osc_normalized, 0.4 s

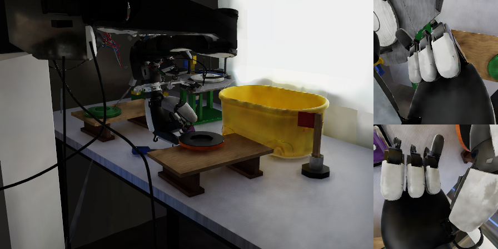R 285 -45 79, -11 -95 -29, -4 -29 96, 46, tips 33 109 76, 35 38 82, 22 77 10, 38 76 -3, 52 74 -17. L 488 220 188, 92 -16 -35, -35 4 -94, 24, tips 33 -93 73, 34 -43 75, 21 -71 12, 36 -70 -1, 51 -70 -13. Camera -400 -886 438, 60 74 -30, 78 -63 0

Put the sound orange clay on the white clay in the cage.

[-0.046, -0.079, -0.034, -0.011, 0.005, 0.016, 0.07, 0.000, 0.000, 0.000, 0.000, 0.000, 0.000, 0.000, 0.000, 0.000, 0.000, 0.000, 0.000, 0.000, 0.000, 0.000, 0.000, 0.000, 0.000, 0.000, 0.000, 0.000, 0.36, 0.000, 0.000, 0.000, 0.000, 0.000, 0.000, 0.000, 0.000, 0.000, 0.000, 0.000, 0.000, 0.000, 0.000, 0.000]
